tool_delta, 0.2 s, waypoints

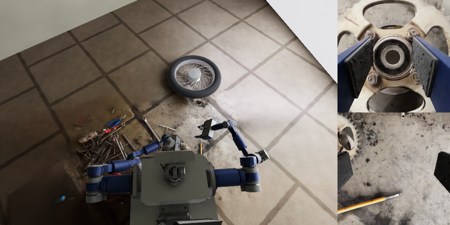R 246 1425 606, -51 84 17, 32 0 95, 86. L 115 1523 473, 47 88 -6, -12 0 -99, 39. Camera 1600, 0 87 49, 100 0 0

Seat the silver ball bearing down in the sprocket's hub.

R500500500500500500500 L500500500500500500513
